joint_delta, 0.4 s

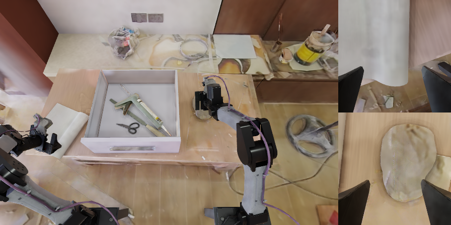R joints 11 133 87 2 3 4, 555 -203 121, 71 10 -69, 12 -99 -2, 75. L joints 48 127 81 -31 34 67, 335 583 102, 53 -24 -81, -39 -92 1, 86. Camera 63 0 977, 45 -1 -89, 0 -100 1

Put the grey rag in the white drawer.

R493530488545550531501 L500500500500500500501
